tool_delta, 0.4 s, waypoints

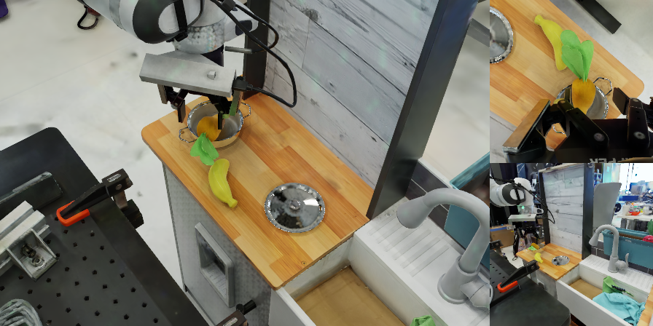R -73 781 701, -2 100 -9, -97 0 23, 62. Camera 853, 0 79 62, 100 0 0

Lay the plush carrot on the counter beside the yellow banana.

R490494525500497495499
